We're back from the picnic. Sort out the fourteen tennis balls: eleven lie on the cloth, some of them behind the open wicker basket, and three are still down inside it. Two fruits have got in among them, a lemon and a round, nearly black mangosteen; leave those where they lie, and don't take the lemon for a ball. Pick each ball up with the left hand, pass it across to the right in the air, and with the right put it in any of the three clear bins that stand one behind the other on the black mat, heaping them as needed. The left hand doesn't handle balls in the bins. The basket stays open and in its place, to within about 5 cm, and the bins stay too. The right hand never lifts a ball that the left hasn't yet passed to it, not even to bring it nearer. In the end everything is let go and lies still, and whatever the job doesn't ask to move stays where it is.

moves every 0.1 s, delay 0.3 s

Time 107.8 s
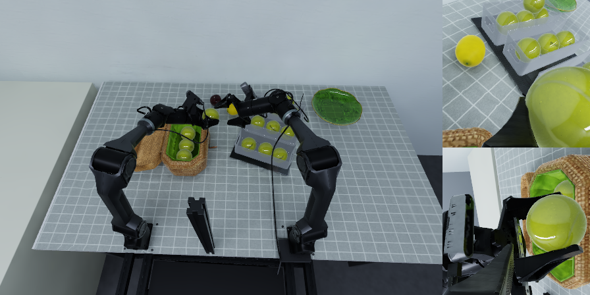C559 R496680394416552517550585486092 L494688397576554536556473422061

R484510509
R493505507
R498502506500502500460
R499502505500502500460
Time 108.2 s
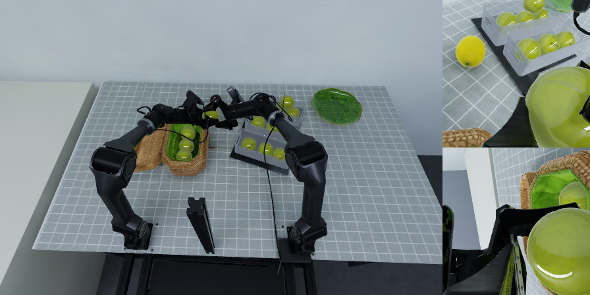C559 R486687397416552517550585486092 L494688397576554536556473422061

R499503505500502500460
R499503504500502500468
R499503504500502500468
R500503504500502500469
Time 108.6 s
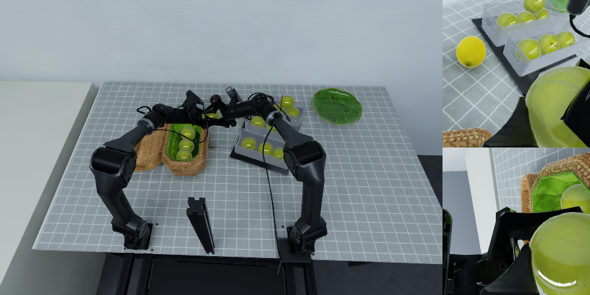C559 R485687397416552517550585487062 L494688397576554536556473422061

R500502503 L501501500500500500532
R501502503 L501500500500500500532
R501502502 L501500500500499500525
L500501500500499500507
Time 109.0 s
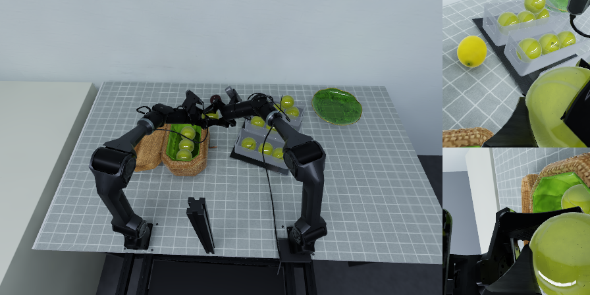C559 R485687398417552519550585486062 L493688398576554536556474422076

R515498497 L490495495
R530498498 L480490490
R557499506501502489490 L464495486497499509500
R578499514502506479490 L450505486494499517500
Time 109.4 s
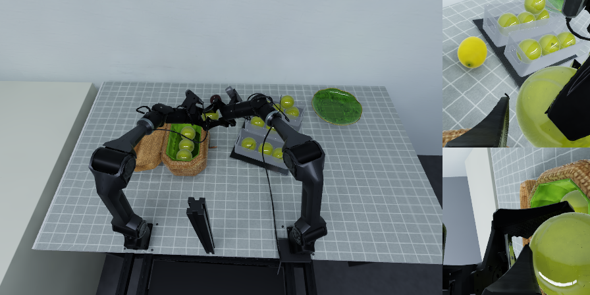C559 R486689399417552519550585485062 L492686397576553537556474422091

R586502519503509467490 L450522491491498527482
R587505522503511460490 L455532498490498533482
R584508524503512455490 L461538504489497537490
R583510525503514453490 L466543506488497539500
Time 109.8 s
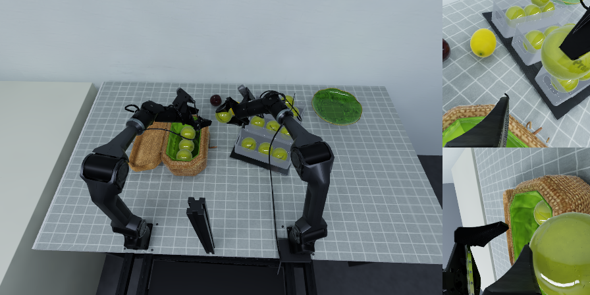C559 R509690403433570525567572481062 L478687395564568536562482424080

R583516527503515452490 L470549507487496541500
R582522528503516451490 L471552508487496542500
R564526521502513459490 L477545508490496536500
R548527515502510467490 L483539507492497529500
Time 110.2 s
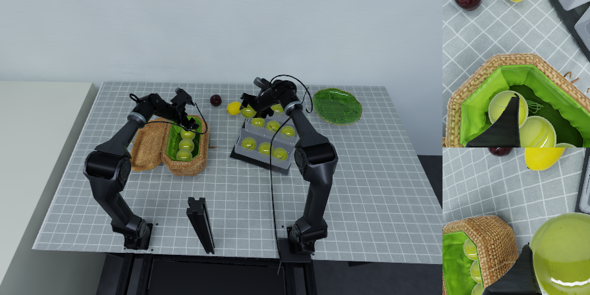C559 R533693410472590533588538472062 L469696397534589530566500425075

R527517508501506480490 L490525504495498518500
R514507504501503489490 L494514502497499509500
R507501501501501495490 L496507500498500504500
R505498500501500497490 L498505500
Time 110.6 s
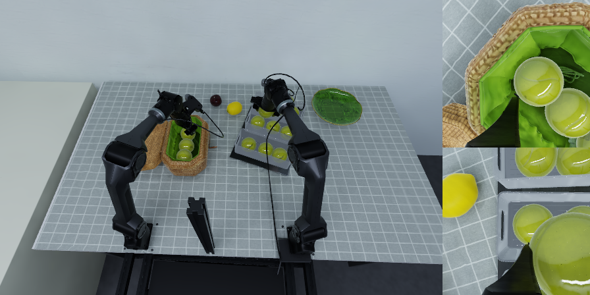C559 R550702415511594534592503461062 L464709399501597523566517426075

R504498500 L498506500
R504498500 L498506500
R503498500 L499505500
R502498500 L499504500
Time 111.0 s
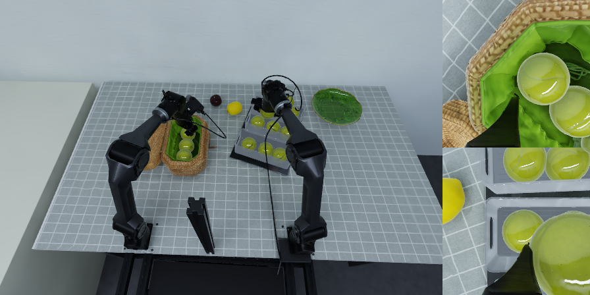C559 R551703416514593534592501461062 L464709399499598522566517427075

R501498500
R501498500
hold
hold
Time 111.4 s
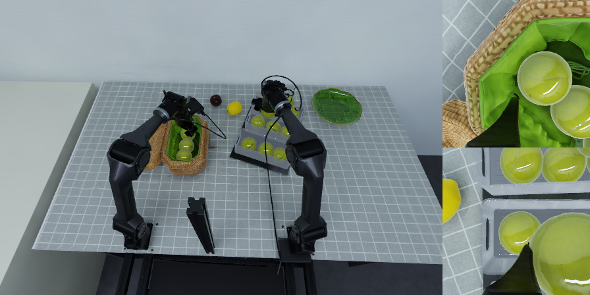C559 R552703416515593534592499461062 L463710399498598521565517426075

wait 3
R499510499 L499510503
R499521499 L498519505
R499529499 L498529508
R499531500 L498535509
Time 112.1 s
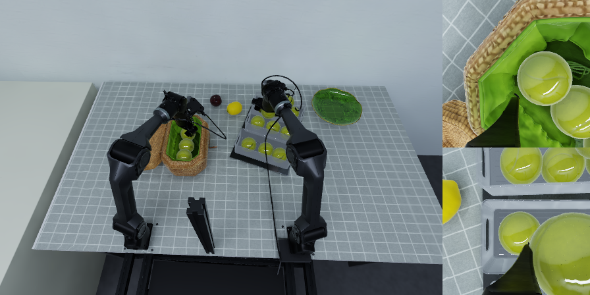C559 R552703416515593534592499461062 L464711399498598521565517426075

R499525501 L498536509
R499521502 L498534509
R499514502 L497527508
R499510501 L497522507
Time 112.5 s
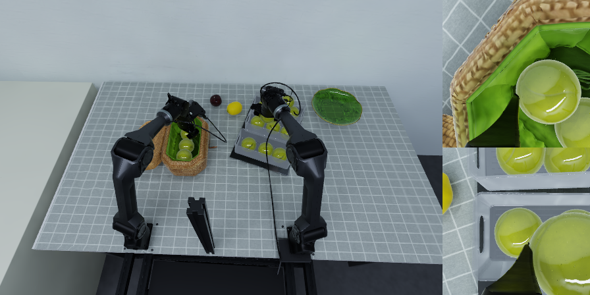C559 R552712415515593535592500461062 L465721401498598521565517426075

R500507500499500499517 L497514504
R500506499499500499517 L496508502
R500506499499500500514 L496506502
R499507499 L496506502
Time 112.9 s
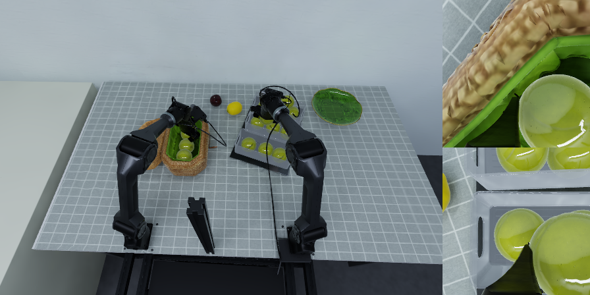C559 R552714416515592535592500461063 L465727403498598521564517425075

R499492498 L496505502501499500460
R499478498 L496505502501499500460
R481458489498496511500 L498505499500499500467
R462444481497493523500 L498505498499499500468
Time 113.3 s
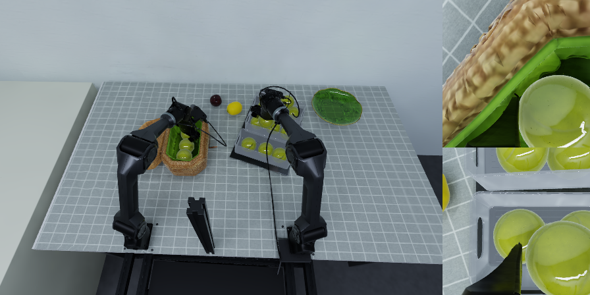C559 R552713415516592535592499461077 L464727404498598522565518426063

R441441472497488536514 L498504499499499500469
R431445467497486544514 L498504499
R430454466497485547508 L498489495
R432461466496485547500 L498475491
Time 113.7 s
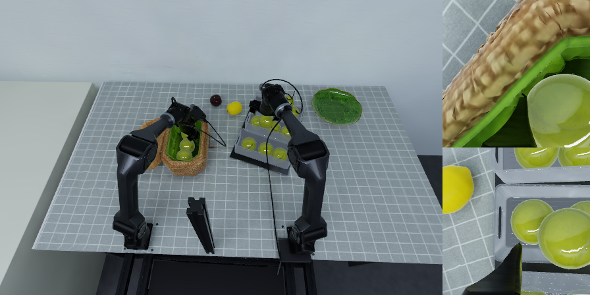C559 R542700411496594534593516466084 L464727404498597522565518426062

R435465469497485546500 L503448485501500495490
R436465471498486546500 L509422480503501489490
R447469477499489539500 L528415481507503474490
R457472482500492532500 L546422485510505461490
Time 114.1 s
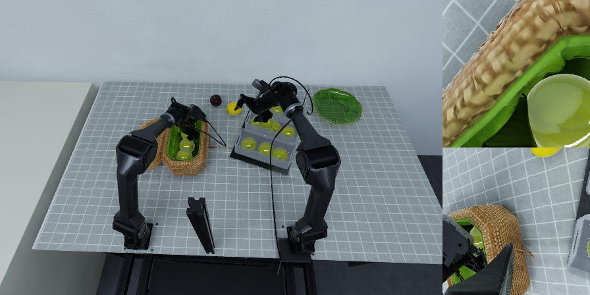C559 R515686399440576524574564480092 L464722402500597523566517427062

R475479490501495519500 L555437493513505455490
R488485495502498510500 L555448498514505455490
R495490498502499505500 L552455501514504459490
R497493498502499503500 L548457502514504462490
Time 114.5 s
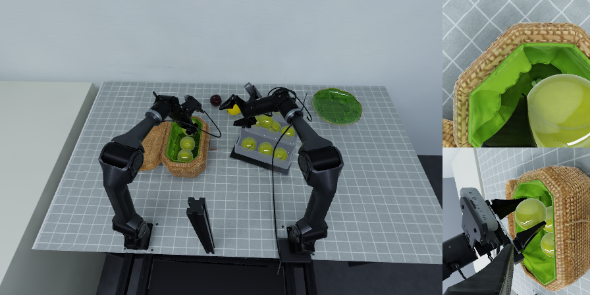C559 R502680394418555518552584484092 L475703397536589527567495426062

R498493499501499503500 L543459503513503467490
R498493499 L538459502512503471490
R498494499 L525465502510502481490
R499495499 L515472501508502489490
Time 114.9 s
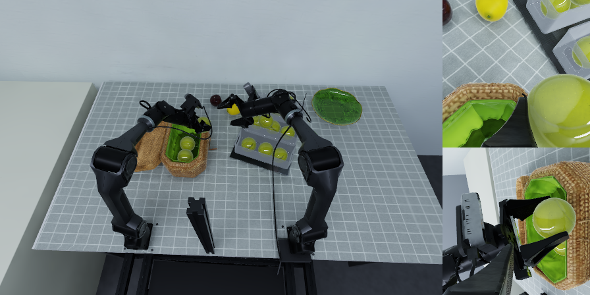C559 R502679394417553518551585484092 L489696397568566533561475424062

R500497499 L509479499505502495490
L508481498504503497490
L507481498504503497490
L507481498504503497490
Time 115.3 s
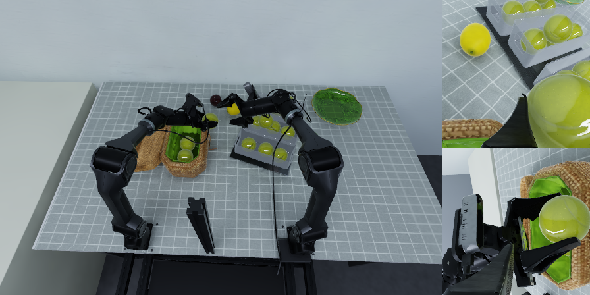C559 R501678394416552519550586485092 L492693398574557536559472424062

L507483498504503497490
L506484498503502498490
L504487498502502498490
L503492499
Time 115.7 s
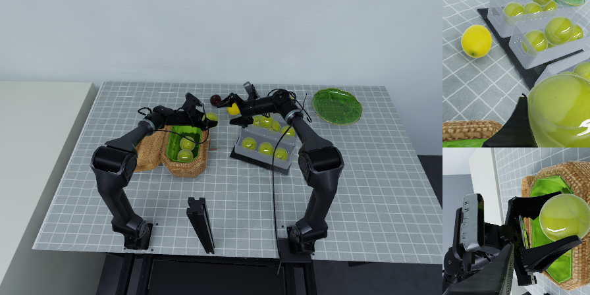C559 R501678394416552519549586485092 L492691398575556536558473423062

L502498498
hold
hold
hold
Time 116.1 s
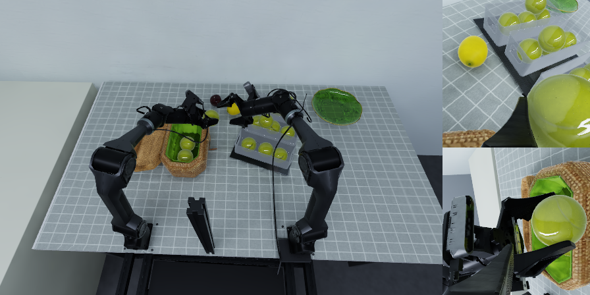C559 R501678394416552519549586485092 L493688398576554536556473422062

R491510503
R483520506
R468529509
R457535512
R460529512
R467520512
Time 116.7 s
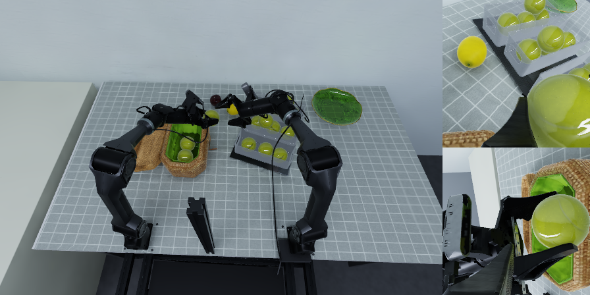C559 R495683395416552517550586485092 L493688398576554536556473422062

R482509510
R492503508
R497500506502502500460
R498500506502502500460
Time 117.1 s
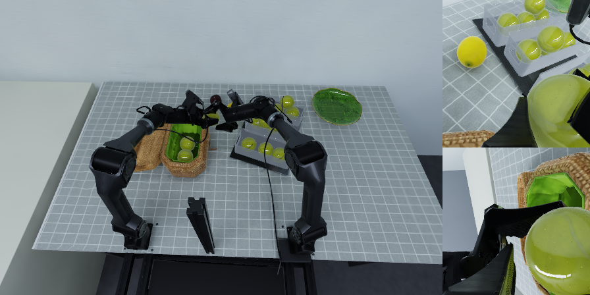C559 R486690396416552516550585485092 L493688398576554536556473422062

R499500505501502500460
R499501505501501500468
R499501505501501500469
R500501505501501500469
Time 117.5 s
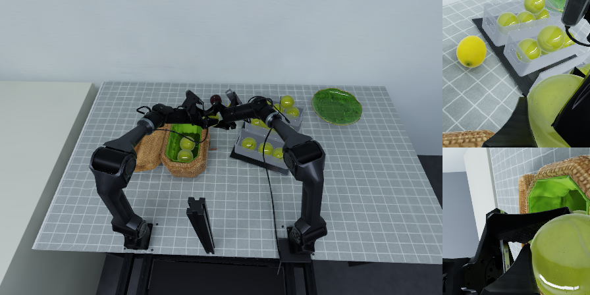C559 R485690397416552517550586485062 L493688398576554536556473422062

R500501504 L500500500500500500531
R500501503 L500500500500500500531
R500501503 L501500500500500500525
R500498498 L500500500500500501507
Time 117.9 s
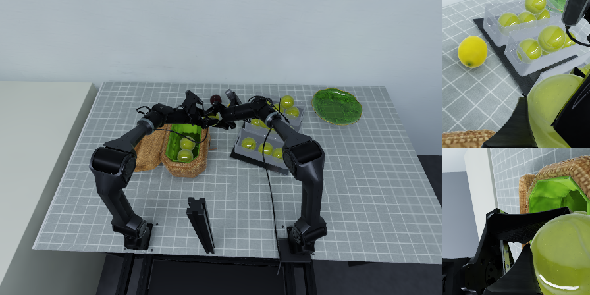C559 R485690397416552517550586486061 L493688398576554536556473422067

R514496497 L490494495
R528496498 L480488490
R551496495499502489490 L464492483497501509500
R569495492499505477490 L450501480494500517500
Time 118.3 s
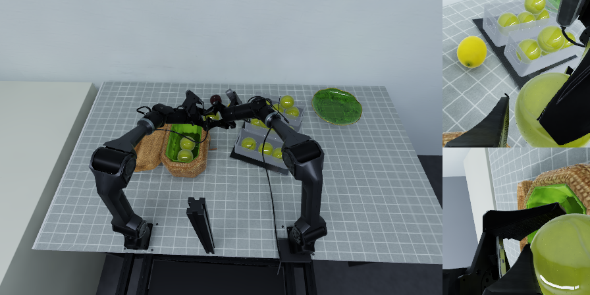C559 R486691399417552519550585486061 L493687397576554536556473422091

R574496488498508467490 L449519482489500527483
R572500486497510461490 L452531486487501534483
R570504485496511457490 L457539491485501539490
R570503486497512455490 L460544494485501542500
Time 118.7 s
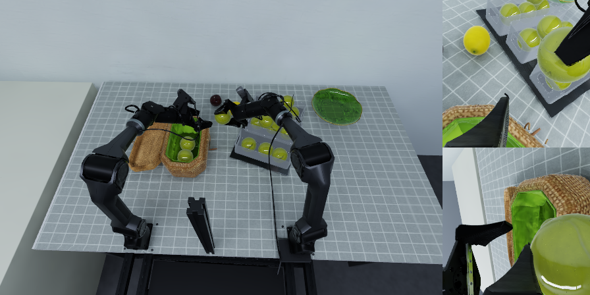C559 R503689398428566523564575484061 L481686392569565533559477422085

R570506485498513454490 L466550496484500543500
R569508484499513453490 L469552498483500544500
R555514487499511460490 L476544501486500537500
R542518491499510467490 L482536503490500530500
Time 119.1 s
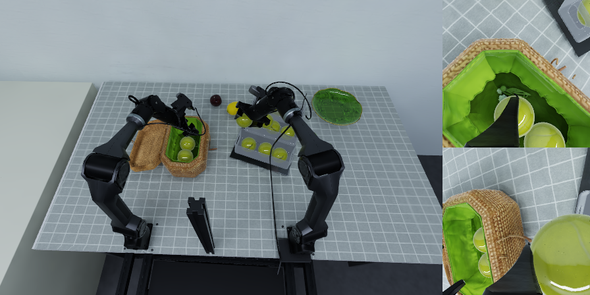C559 R525691393469592525588537472061 L469698388534592518563492423075

R525514495500507480490 L488521504495500518500
R515511496499504489490 L493511505499499509500
R510507496498502494490 L495504505500499504500
R507505497498501496490 L497502506
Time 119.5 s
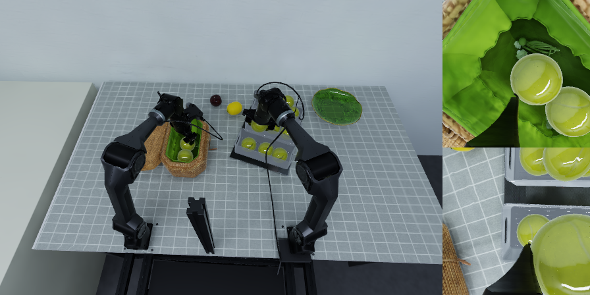C559 R539695390507596526593503463061 L464711387500600506562504422075

R507505496498501496490 L497502506
R506505497499501497490 L497503505
R505504497499501497490 L497503503
R503502498 L498502502
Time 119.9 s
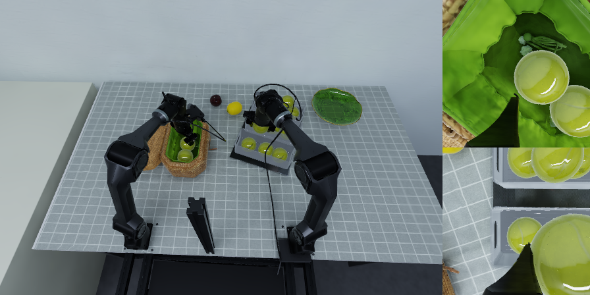C559 R540695390508596525593502463061 L464711388499600506563505423075

L499501502
hold
hold
hold
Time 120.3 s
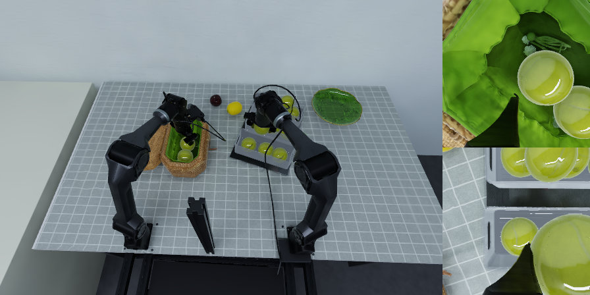C559 R541696389511596524593499462061 L463712388497600506563506422075

hold
R500510499499500501490 L499509502499503499500
R500519499497500501490 L498519503497505498500
R499532500496500502490 L499529502495507498500
R497541502496500503490 L500535502495507497500
R497539503498501503490 L502537500496505497500
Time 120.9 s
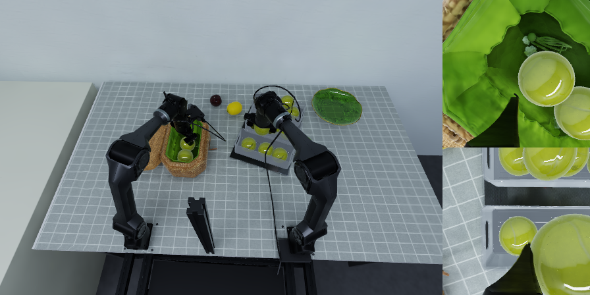C559 R541699388512597522593497462061 L463713388497600505561506421075

R498533504500501503490 L502536500498503498500
R499523504501501503490 L502530500
R499517504501501503490 L502524500
R500509504 L502515499
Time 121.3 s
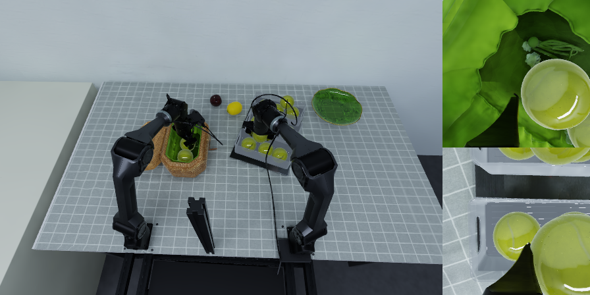C559 R541711387511598518593496463061 L463724389498600500556501417075

R500505504 L501508498
R500501503501502502518 L500506496
R500501503501502502518 L500505495
R500501502501502502514 L500505495498500499460
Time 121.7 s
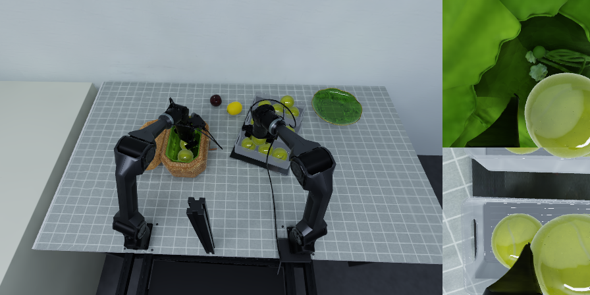C559 R540715388510598519593497464061 L464729390499600502556502417075

R500501502 L500505496498500499460
R500489501 L500504497499500499467
R500476501 L500503497499500499468
R485456502501497513500 L500503497499500499468
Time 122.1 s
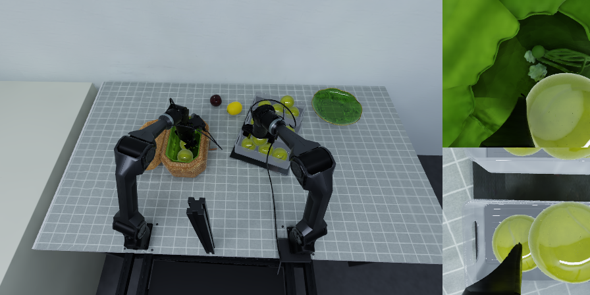C559 R540715388510598519593498463077 L463729390499600501556501417063

R471440502502494524500 L500503498
R455439503503491536514 L500490497
R446444504503489542514 L499478497
R443454504503488545508 L498454497501500500490
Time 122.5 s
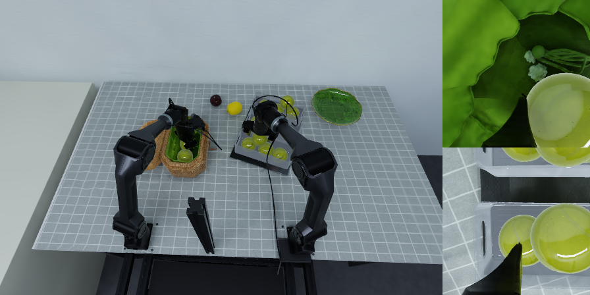C559 R535703389494598521592513464081 L463729390501600501556501417062

R443458506505488545500 L498431498504500499490
R444460507506489544500 L510414506510498488490
R446464506506490543500 L521409511514496477490
R455473505504491535500 L536425514515495467490
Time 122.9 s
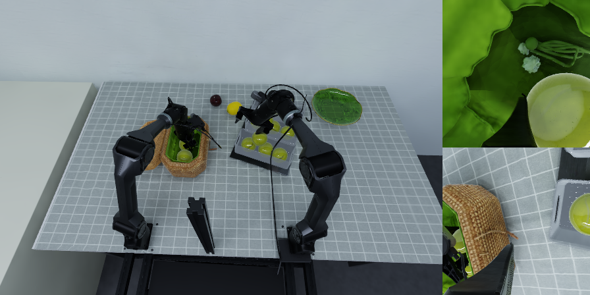C559 R517689391447582521578557475091 L463719388501600500556499417062

R463479504503493528500 L545440516516495461490
R478487503503496517500 L549455518518495459490
R489493501502498508500 L548463520519494459490
R496496501501499503500 L542468519519493463490
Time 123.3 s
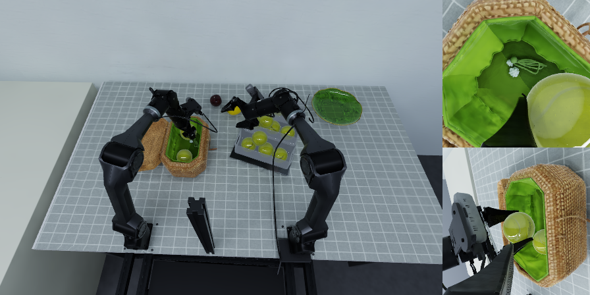C559 R504681393421558519556581483091 L472700390530595510559490420062

R498498500 L538469519518493467490
R498498500 L531471517517494473490
R498498500 L527472515515495477490
R498498500 L517475510511497485490
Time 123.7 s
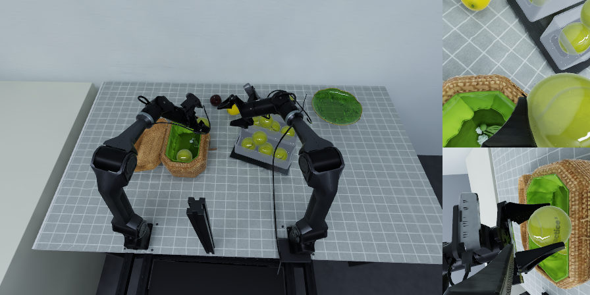C559 R502679393417553518550585485091 L487695393565572524557475422062

R498498500 L509479506508498492490
L505483503505500497490
L504485501504501499490
L504485501504501499490
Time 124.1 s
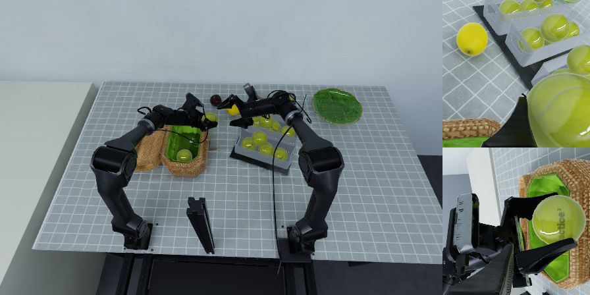C559 R501679393417552518550585485091 L492692397575556535557471423062

L503485501504501499490
L503486501504501499490
L502487502503500499490
L501491502
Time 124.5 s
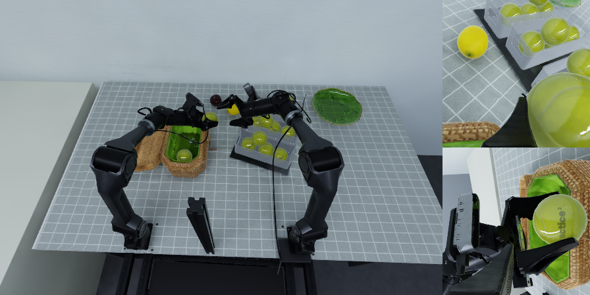C559 R501679394417552518550585485091 L493692397575556535557471423062

L501495501
hold
hold
hold
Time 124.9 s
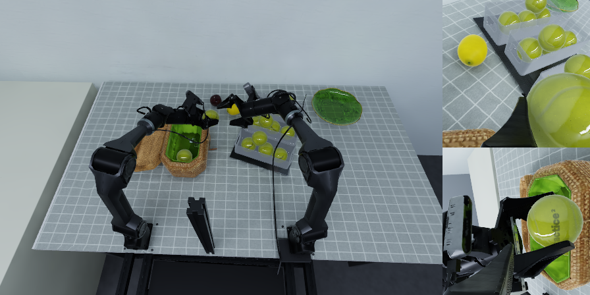C559 R501679394417552519550585485091 L493688398576554537557473422062

R491508504
R481515508
R467523510
R457527510
R461523508
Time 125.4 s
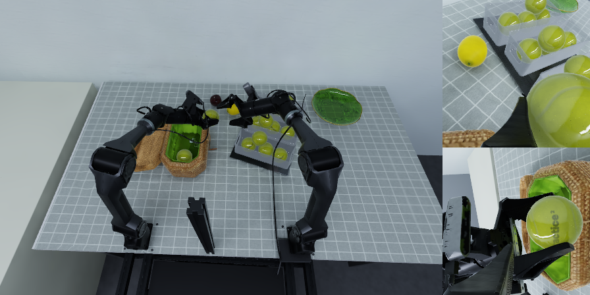C559 R498682395416552518550585485091 L493688398576554537557473422062

R469517507
R483508505
R493502503
R498499501501501500460
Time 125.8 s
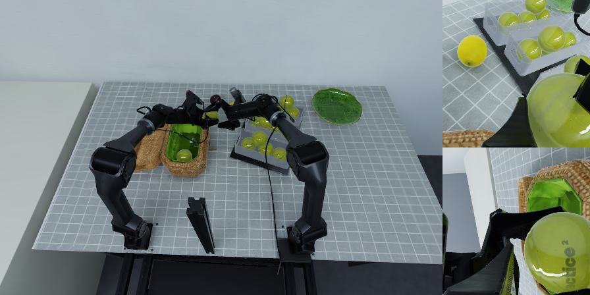C559 R486690398416552517550585485091 L493688398576554537557473422062

R499498501501501500460
R499499500501500500460
R500500500500500500468
R500500500500500500469
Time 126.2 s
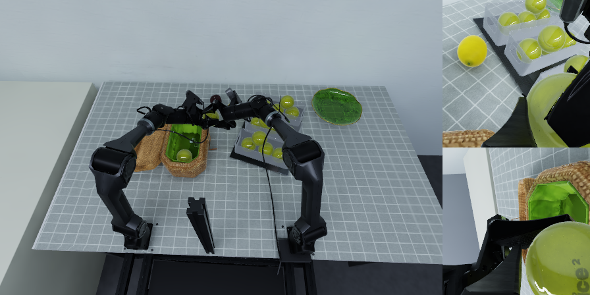C559 R485690399416552518550586485062 L494688398576554537557473422062

R500500500500500500469
L499500500500500500531
L499500500500500500531
L499500500500500500525
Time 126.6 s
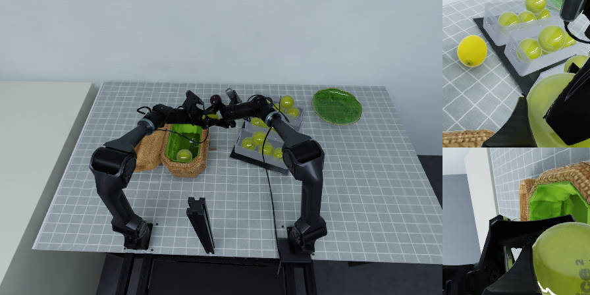C559 R485690399416552518550586485061 L494688398576554537557473422062

L499501500500500500506
R514500500 L491497495
R529499500 L482491491
R555498494499502491490 L463493479498506506500
